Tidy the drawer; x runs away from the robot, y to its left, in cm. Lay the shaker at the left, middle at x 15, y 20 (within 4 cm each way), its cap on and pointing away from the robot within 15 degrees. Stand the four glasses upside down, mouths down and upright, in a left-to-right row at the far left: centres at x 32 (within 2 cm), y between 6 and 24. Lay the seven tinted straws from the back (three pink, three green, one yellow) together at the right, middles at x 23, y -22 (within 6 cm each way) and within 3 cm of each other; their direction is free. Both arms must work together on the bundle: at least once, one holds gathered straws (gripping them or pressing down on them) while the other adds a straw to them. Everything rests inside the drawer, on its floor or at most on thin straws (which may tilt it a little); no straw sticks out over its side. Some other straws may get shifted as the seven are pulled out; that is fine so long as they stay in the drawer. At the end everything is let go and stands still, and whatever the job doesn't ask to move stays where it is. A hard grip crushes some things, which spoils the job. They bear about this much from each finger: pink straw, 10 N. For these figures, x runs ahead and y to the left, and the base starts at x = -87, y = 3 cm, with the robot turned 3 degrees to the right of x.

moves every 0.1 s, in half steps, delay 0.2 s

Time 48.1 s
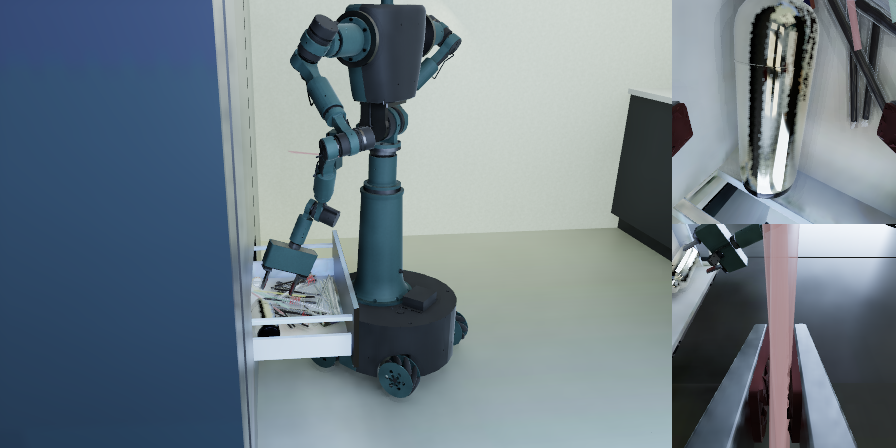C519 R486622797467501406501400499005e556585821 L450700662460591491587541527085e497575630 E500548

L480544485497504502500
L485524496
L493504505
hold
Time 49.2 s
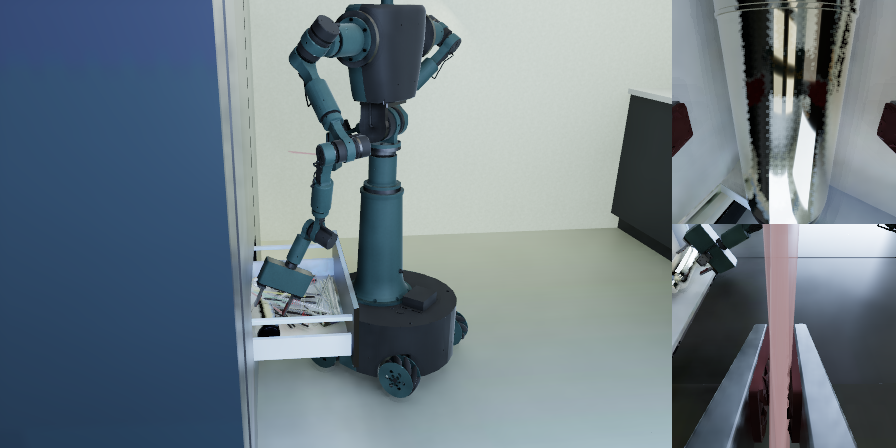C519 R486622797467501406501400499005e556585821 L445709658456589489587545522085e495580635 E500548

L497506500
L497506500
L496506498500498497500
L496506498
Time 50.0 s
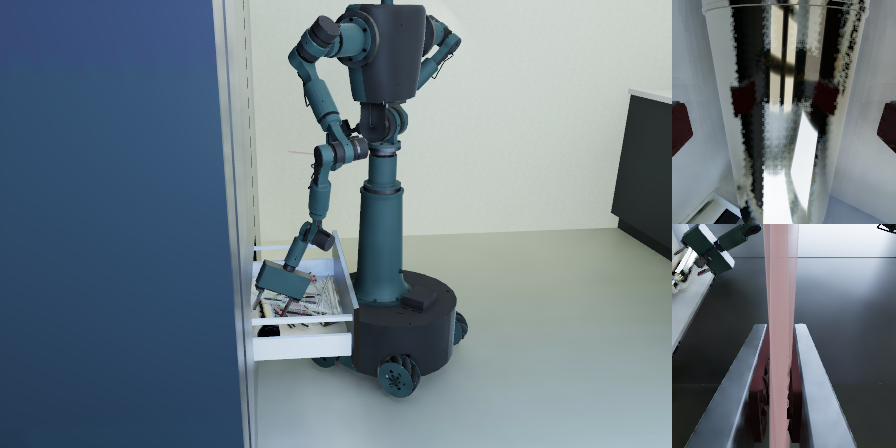C519 R486622797467501406501400499005e556585821 L444711657458590489587544523085e494582637 E500548

L497506500
L497504500
L497506500
L496506498
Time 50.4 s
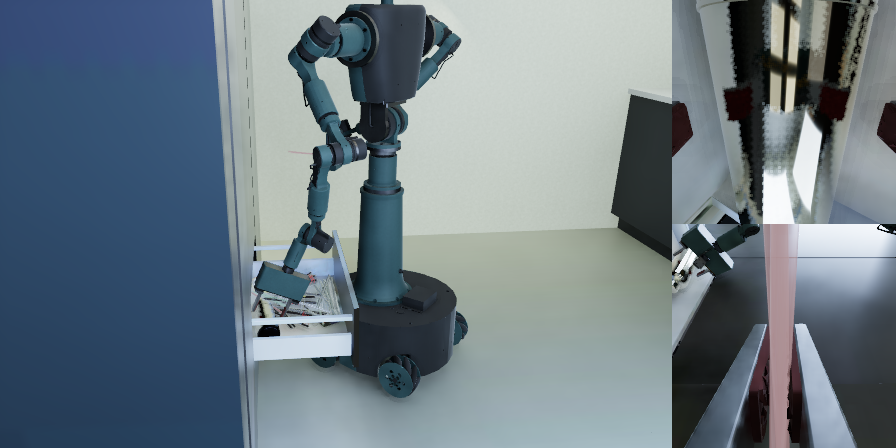C519 R486622797467501406501400499005e556585821 L444712657458590489587544523085e493582638 E500548

L494506499
L497508500
L497506500
L497504500
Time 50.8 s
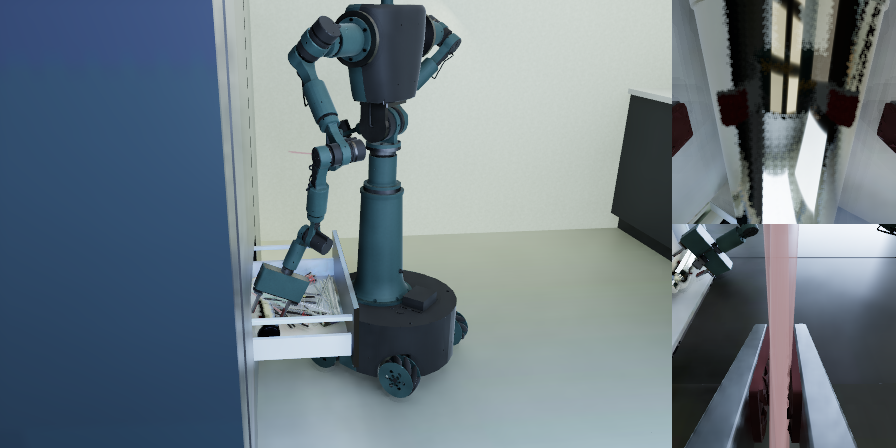C519 R486622797467501406501400499005e556585821 L443714657458590489587544523085e492583638 E500548

L497506500
L497506500
L497506500
L497506500
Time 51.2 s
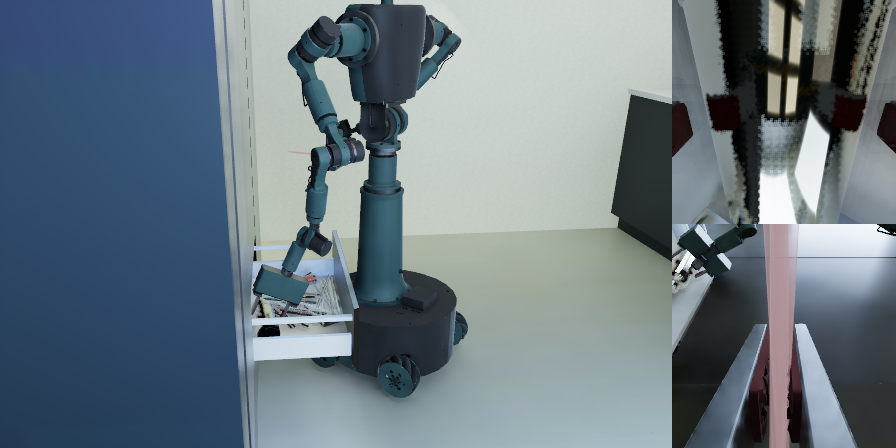C519 R486622797467501406501400499005e556585821 L443715657458590489587544523085e491584640 E500548

L497506500
L496506498
L496506498
L497504500
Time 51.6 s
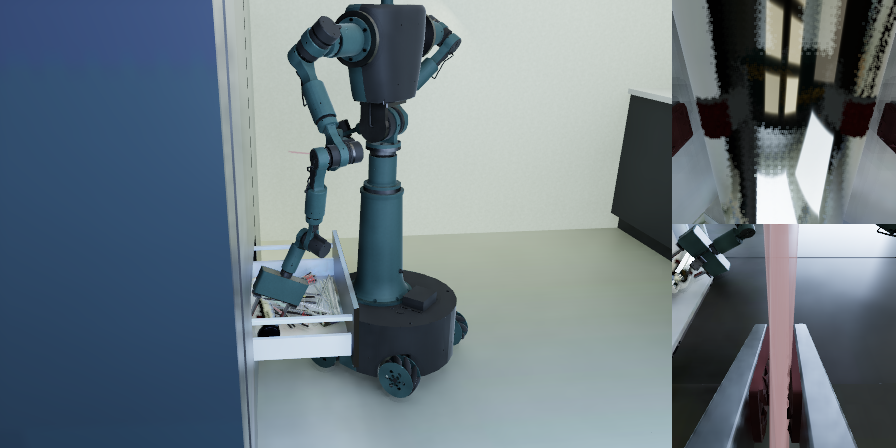C519 R486622797467501406501400499005e556585821 L442716657458590489587544523085e491584641 E500548

L496504501
L497506500
L497504500
L497504500
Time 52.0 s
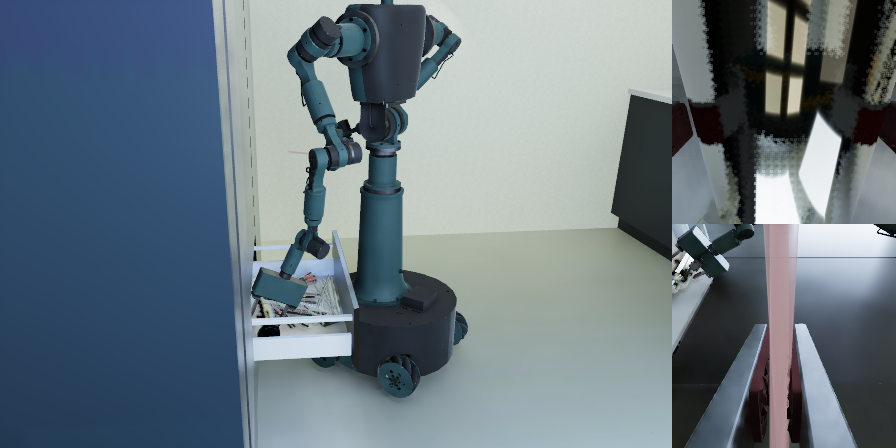C519 R486622797467501406501400499005e556585821 L441717657458590489587544523085e490585641 E500548

L497506500
hold
hold
hold
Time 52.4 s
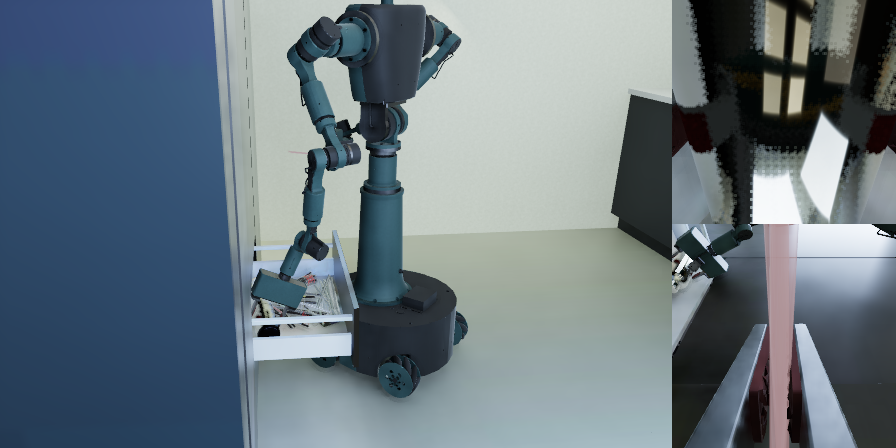C519 R486622797467501406501400499005e556585821 L441718657458590489587544523085e489586642 E500548

hold
L500500497500500500460
L502500499500500500460
L500500500500500500460
L500500500500500500460
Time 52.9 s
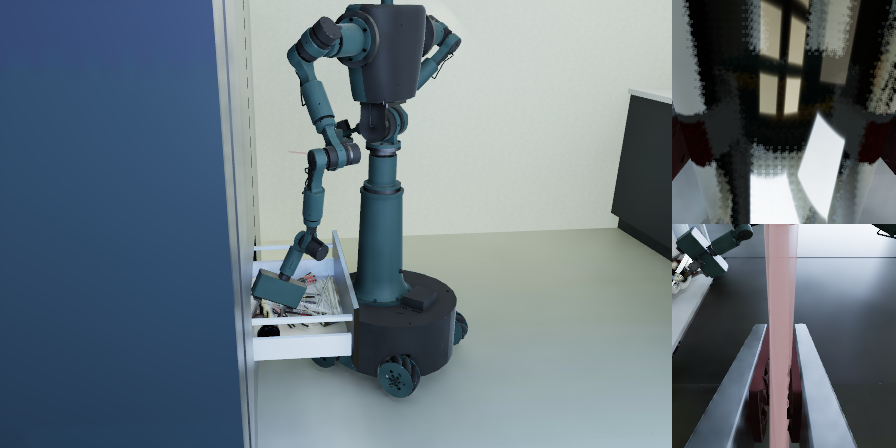C519 R486622797467501406501400499005e556585821 L441718657458590489587544523071e489586642 E500548

L500500500500500500460
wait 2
L502498499
L501494502
L511468505
L522442507503498500490
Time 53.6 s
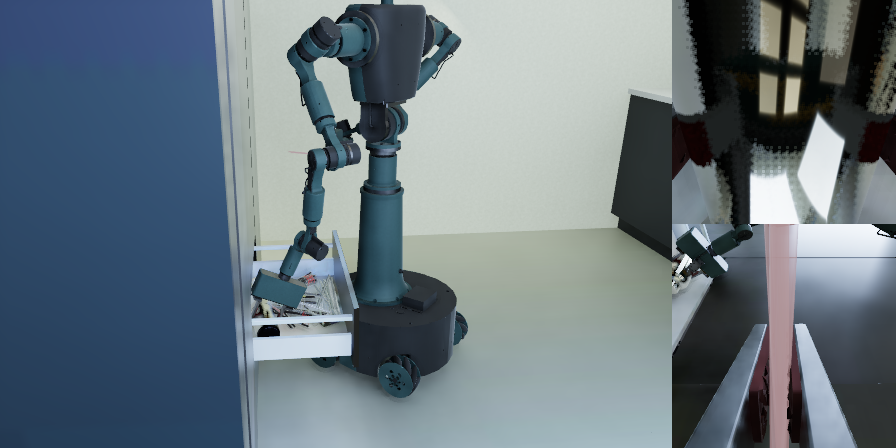C519 R486622797467501406501400499005e556585821 L441718658458590489587544524071e491584640 E500548

L544432503516484498490
L560428501528472495490
L572450488537454486490
L575474478543438481490
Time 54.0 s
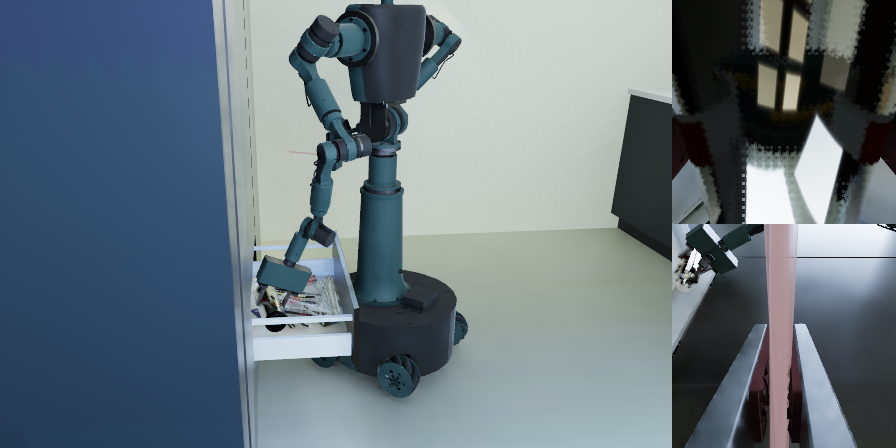C519 R486622797467501406501400499005e556585821 L448704660459591496584539538071e498576632 E500548

L575488471531424478490
L571494469517416473490
L565504471499416474490
L557510469481418474490
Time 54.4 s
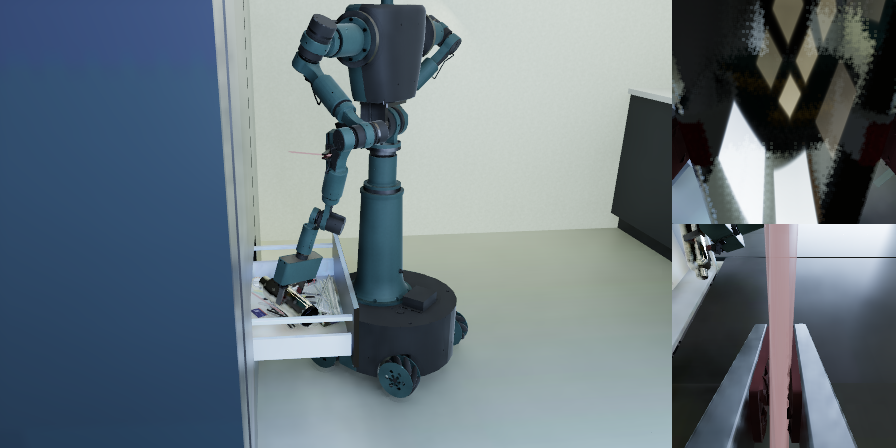C519 R486622797467501406501400499005e556585821 L465700655476597501552512585071e506569627 E500548

L544520476469426480490
L535528477461434486490
L530550484471456494490
L527568486480476497490
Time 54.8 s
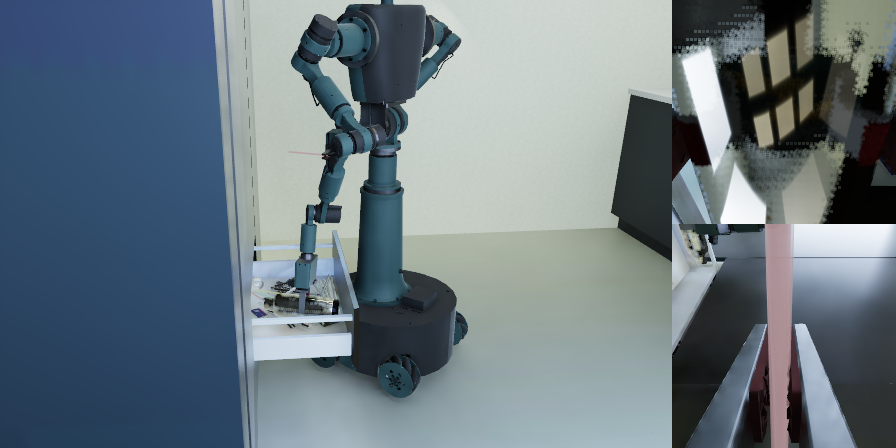C519 R486622797467501406501400499005e556585821 L475704647499596471500529596071e505576634 E500548

L514558492490488500490
L506544498
L502526499
L498512501
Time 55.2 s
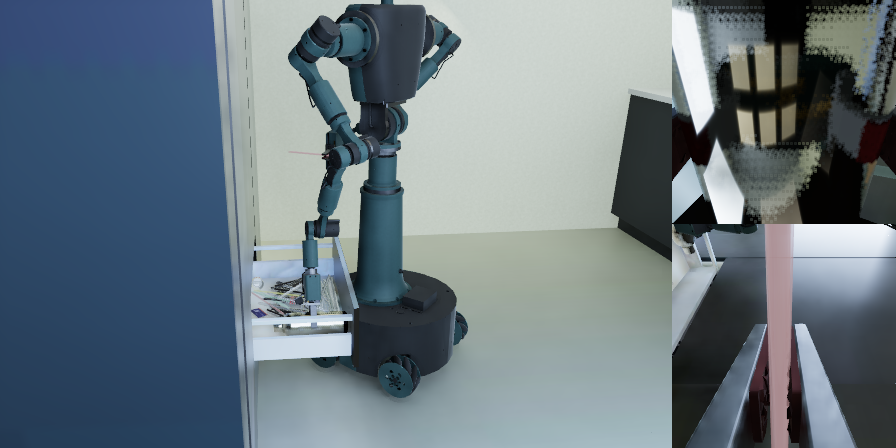C519 R486622797467501406501400499005e556585821 L480717645504593463490538592071e503585646 E500548

L500504500
hold
hold
hold
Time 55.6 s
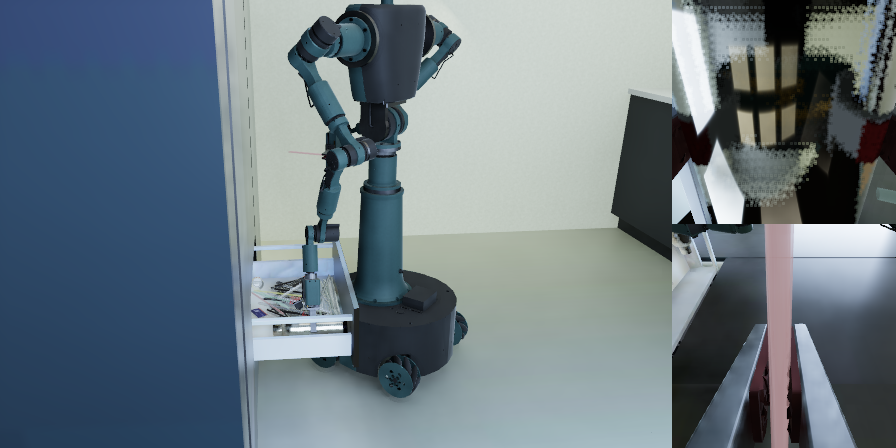C519 R486622797467501406501400499005e556585821 L480718644504592462490538592071e502586648 E500548

L500500500502500499514
L500500500502500499508
hold
hold
hold
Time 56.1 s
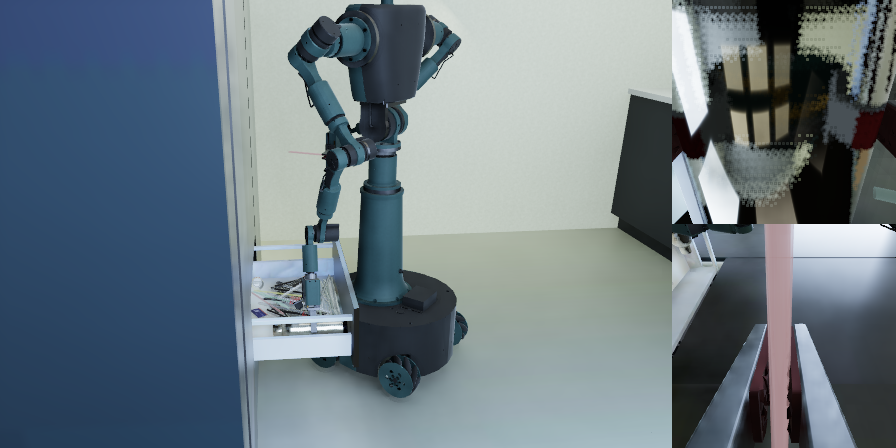C519 R486622797467501406501400499005e556585821 L480718644504593462490538592080e502586648 E500548

hold
hold
L500496503
L501494504
L499466513499502498500
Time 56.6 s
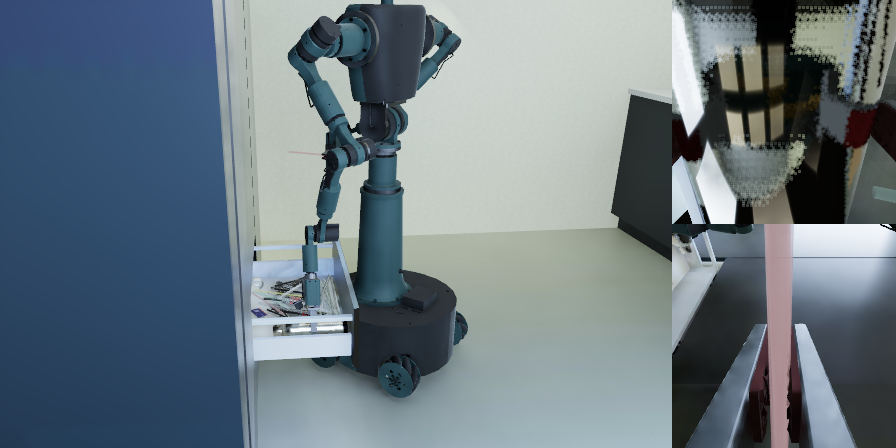C519 R486622797467501406501400499005e556585821 L479718645504593463490538592079e503586647 E500548

L497440524500504497500
L497432544507526485500
L497430554511548470500
L495464555522566472500
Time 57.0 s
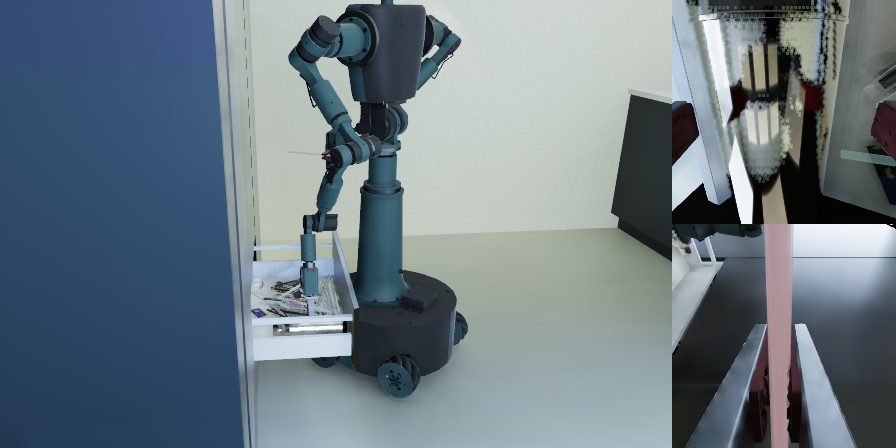C519 R486622797467501406501400499005e556585821 L479707651505593464501536593079e503583642 E500548

L490496561534578478500
L492528555537574493500
L490554549539566507500
L496552525523538505500
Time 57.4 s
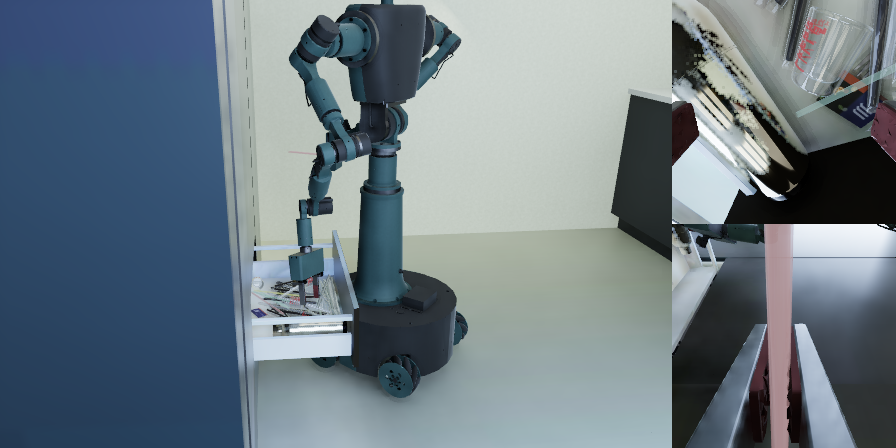C519 R486622797467501406501400499005e556585821 L475705665503599483554512583079e494580634 E500548

L497544507510514503500
L496524505
L498506504
hold
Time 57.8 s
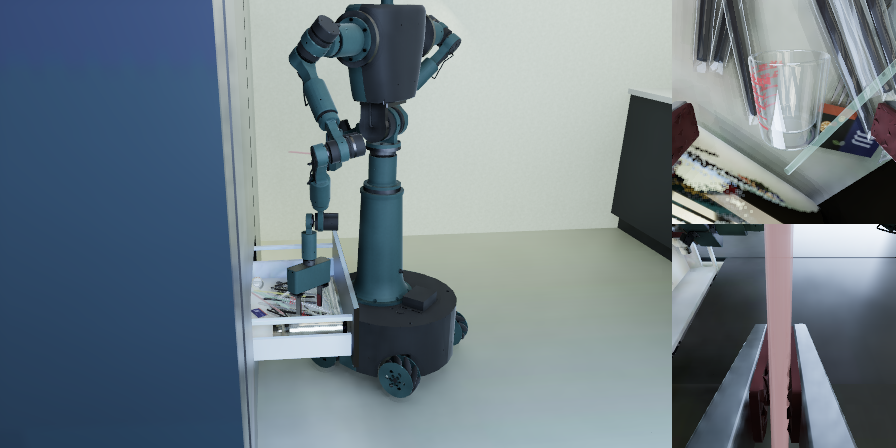C519 R486622797467501406501400499005e556585821 L476714667499600494569505572079e491580634 E500548

hold
hold
L500500500499498498474
L502502499497496500474
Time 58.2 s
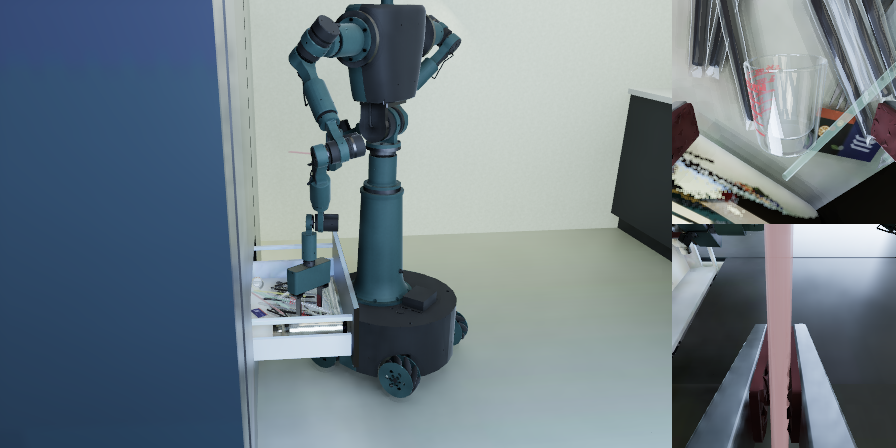C519 R486622797467501406501400499005e556585821 L476715667499600494569505572079e491581634 E500548

L500504500498498501488
L500506500
L500508500500498500500
L500506500
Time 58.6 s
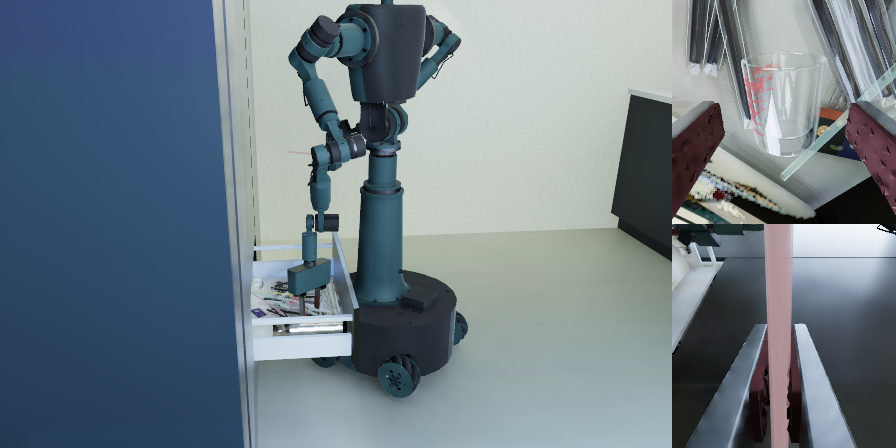C519 R486622797467501406501400499005e556585821 L476715667499600493569506573055e492581635 E500548

L500506500
L502508499500496500500
L500508500
L499506498
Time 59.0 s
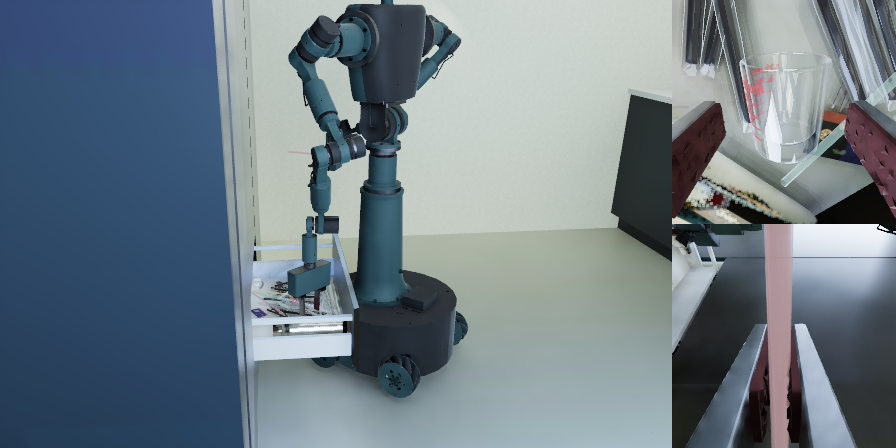C519 R486622797467501406501400499005e556585821 L476717667499600494568505574054e492582636 E500548

L500506500
L500508500
L500508500
L500506500
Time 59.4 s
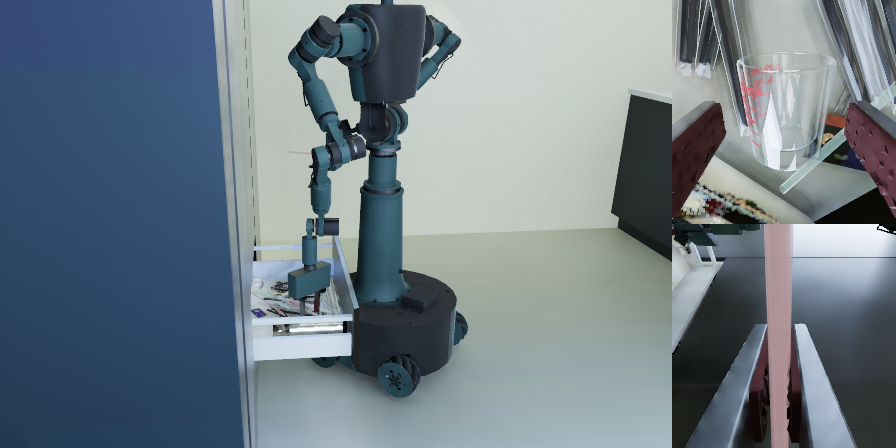C519 R486622797467501406501400499005e556585821 L476718667499600494567505574054e492582637 E500548

L500506500
L500506500
L498508501
L498508501
